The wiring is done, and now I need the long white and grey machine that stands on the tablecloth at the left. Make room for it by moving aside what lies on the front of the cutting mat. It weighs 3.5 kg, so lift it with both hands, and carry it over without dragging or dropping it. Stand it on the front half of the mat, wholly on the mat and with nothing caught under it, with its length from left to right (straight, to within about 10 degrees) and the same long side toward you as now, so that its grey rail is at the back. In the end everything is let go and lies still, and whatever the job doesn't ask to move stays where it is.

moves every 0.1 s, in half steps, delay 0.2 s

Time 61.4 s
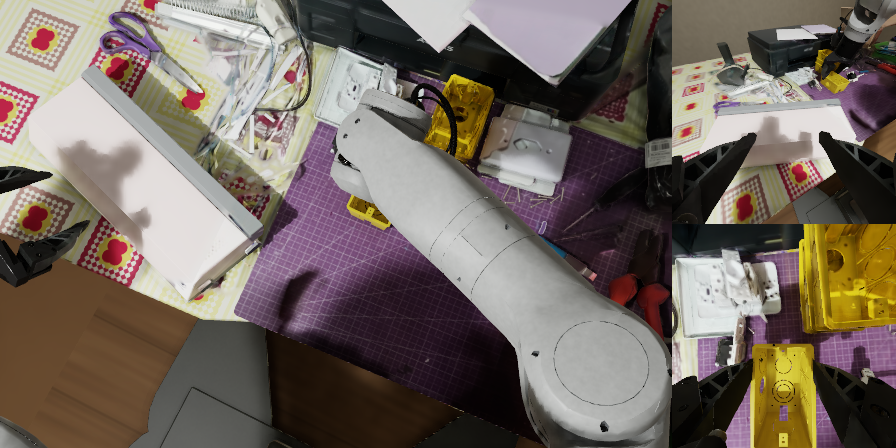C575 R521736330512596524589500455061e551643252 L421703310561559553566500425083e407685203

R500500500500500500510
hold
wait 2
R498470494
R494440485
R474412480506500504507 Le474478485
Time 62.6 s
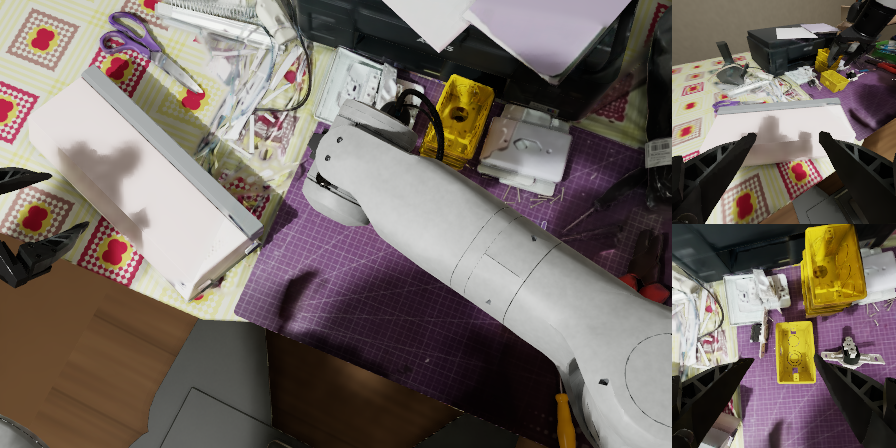C575 R510719322508595532587509452081e560635249 L421703310560560553566500424083e402682203

R395482442522504521500 L478516570481502482500
R400480443522506521500 L476516588477500477500
R397480441521506524500e483536501 L477512599476500475500
R396484440520504522500e472540505 L476510602479500476500e444456626
R395492442519504520500 L473514600478500474500e451442629
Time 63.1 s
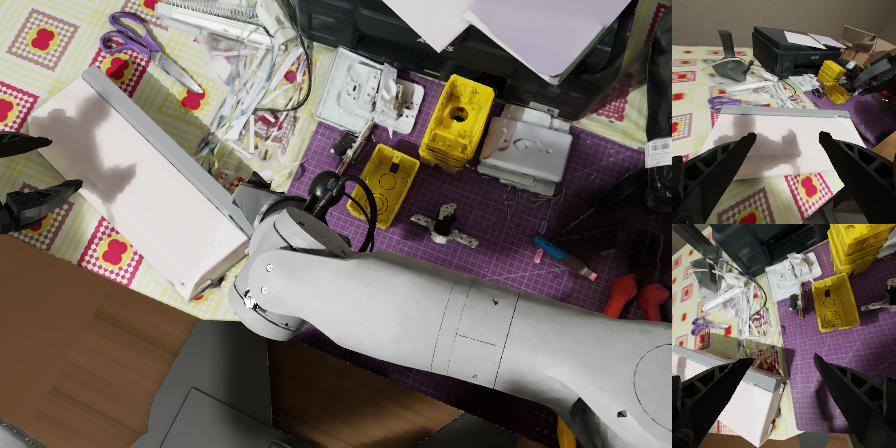C575 R485713309494585552579536450081e561639248 L417707325570556544564478426083e391678220

R392500446517504519500 L466526595473500477500
R408514456508502509500 L465530576484498487500
R423522467 L465528560
R460514489e464526502 L478520531e497476540
R488506497e493522494 L488504514e492482512
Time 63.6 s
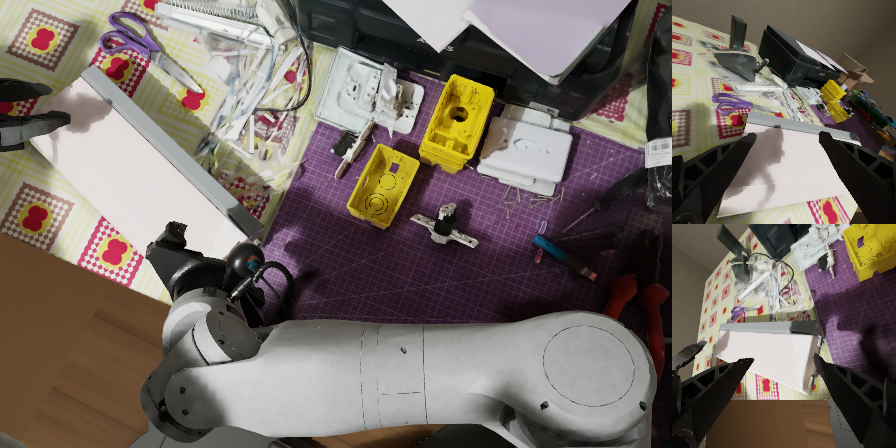C575 R459713296485576564571553454081e548648251 L411714347581548534556455431083e385669250

L490504502
L492506501
L492506501
L492506501
L494504500
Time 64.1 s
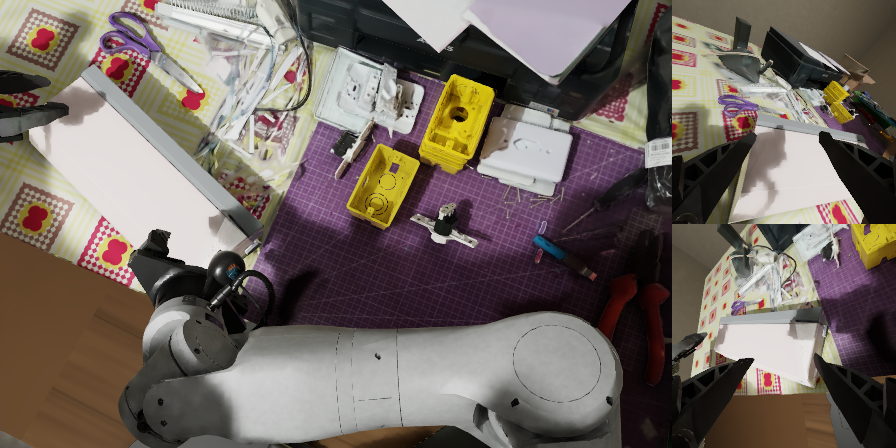C575 R457714296485576564571553454081e545651251 L410713348581548534556455431083e385667254

L496502500
hold
hold
hold
hold
